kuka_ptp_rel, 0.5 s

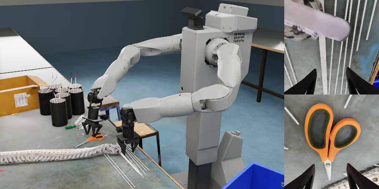R joints -84 -9 111 51 60 54 19, 758 56 40, 18 12 -98, -50 87 1, 53. L joints 69 54 -86 -85 -1 38 72, 623 312 38, 0 0 -100, -99 -13 0, 49. Torso joints -316. Base. Camera 1078 1700 878, -33 -88 -34, -93 36 0

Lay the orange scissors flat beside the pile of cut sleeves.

R: GRIP(54.1)
L: PTP_REL {A1 -0.28, A2 0.97, A3 0.00, A4 -1.57, A5 0.20, A6 0.67, A7 -0.35}
L: GRIP(82.9)
